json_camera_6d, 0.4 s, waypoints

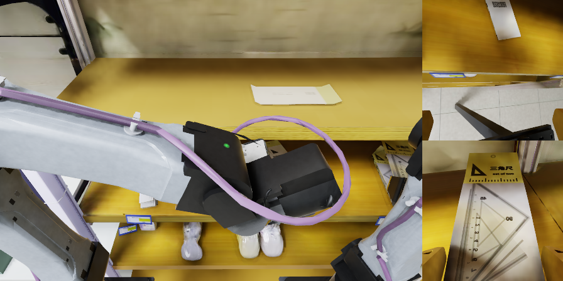R 475 99 574, 18 -31 93, 98 12 -15, 73. L 105 105 444, 37 15 92, 90 -31 -31, 92. Camera 526, -1 -76 -65
{"right": {"position": [0.475, 0.099, 0.574], "rotation": [0.066, -0.944, -0.324, 0.982, 0.119, -0.147], "gripper": 0.073}, "left": {"position": [0.105, 0.105, 0.444], "rotation": [-0.240, -0.937, 0.253, 0.899, -0.313, -0.307], "gripper": 0.092}}

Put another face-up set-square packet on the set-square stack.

{"right": {"position": [0.484, 0.110, 0.580], "rotation": [0.086, -0.953, -0.291, 0.981, 0.132, -0.144], "gripper": 0.067}, "left": {"position": [0.116, 0.132, 0.494], "rotation": [-0.263, -0.944, 0.199, 0.949, -0.290, -0.122], "gripper": 0.093}}
